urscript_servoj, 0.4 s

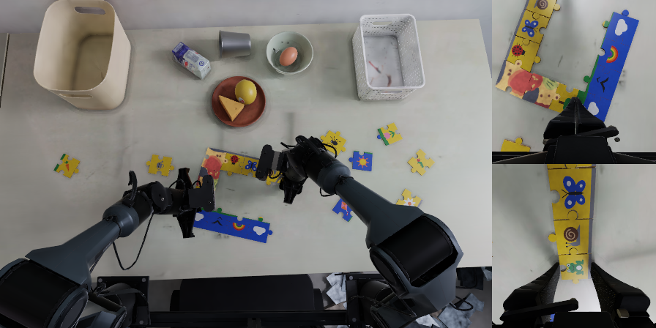R joints 32 116 -66 1 46 -42, 300 -116 13, 1 0 -100, 96 -28 1, 53. L joints -25 103 -38 -43 27 98, 228 119 15, 4 -35 -94, -100 -9 -1, 0. Camera 156 7 834, 21 -1 -98, -1 -100 0
servoj([0.5610, 2.0164, -1.1528, 0.0110, 0.8025, -0.7340]) # right
rq_move(120) # right
servoj([-0.4403, 1.7910, -0.6588, -0.7586, 0.4724, 1.7041]) # left
rq_move(255) # left

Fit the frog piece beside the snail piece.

servoj([0.5613, 2.0155, -1.1511, 0.0112, 0.8018, -0.7340]) # right
rq_move(101) # right
servoj([-0.4424, 1.8029, -0.6600, -0.7351, 0.4790, 1.6856]) # left
